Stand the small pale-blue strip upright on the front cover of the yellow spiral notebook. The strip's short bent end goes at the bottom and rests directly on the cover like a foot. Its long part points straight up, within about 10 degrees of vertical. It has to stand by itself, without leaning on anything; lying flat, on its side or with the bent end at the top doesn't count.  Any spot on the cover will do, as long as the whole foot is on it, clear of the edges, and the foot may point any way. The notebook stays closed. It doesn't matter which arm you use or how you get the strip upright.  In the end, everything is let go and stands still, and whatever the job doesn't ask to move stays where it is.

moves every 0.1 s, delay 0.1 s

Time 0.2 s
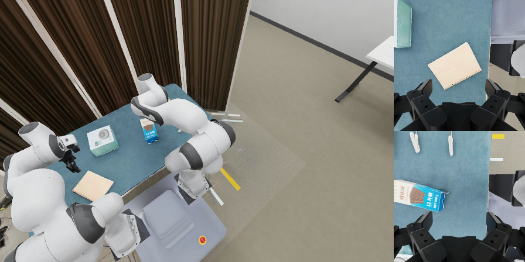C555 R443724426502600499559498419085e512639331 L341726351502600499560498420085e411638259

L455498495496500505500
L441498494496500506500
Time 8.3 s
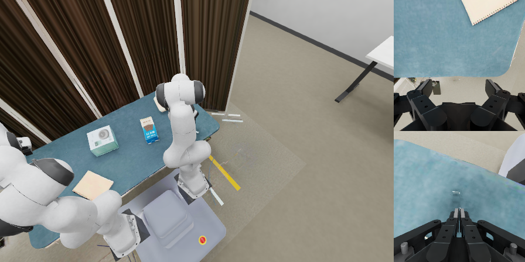C555 R500791457532593481449500414002e485639397 L277723344480596482561498421085e384631288

R500468499
R499478498
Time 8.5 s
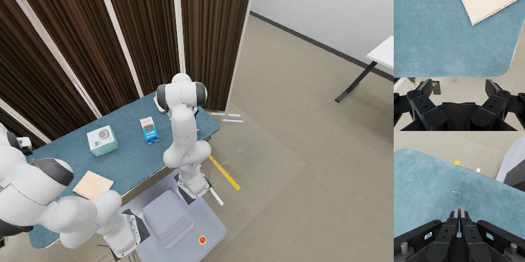C555 R500783457532593482449500414002e487637391 L277723344480596482561498421085e384631288

R499492499
R499497500
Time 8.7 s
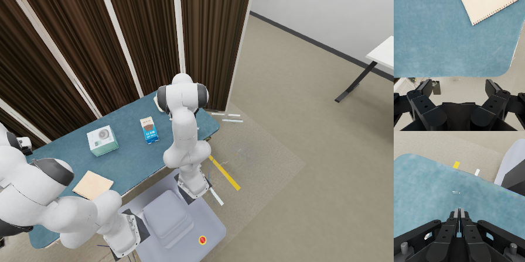C555 R500780456532593481449500414002e488635388 L277723344480596482561498421085e384631288

hold
hold
